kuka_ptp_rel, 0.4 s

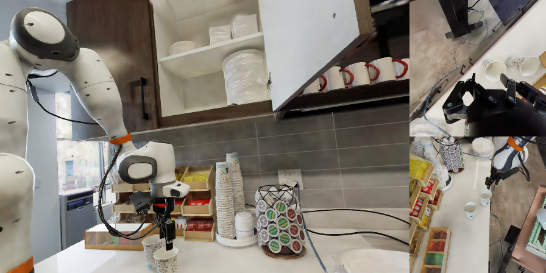R joints 3 -1 -4 -158 22 159 -4, 399 -2 170, 6 13 -99, 31 94 14, 74. Camera 8 -613 461, 72 69 8, 70 -71 -10

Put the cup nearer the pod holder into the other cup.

PTP_REL {A1 0.11, A2 2.35, A3 0.36, A4 0.54, A5 3.79, A6 1.54, A7 -1.35}
GRIP(74.6)
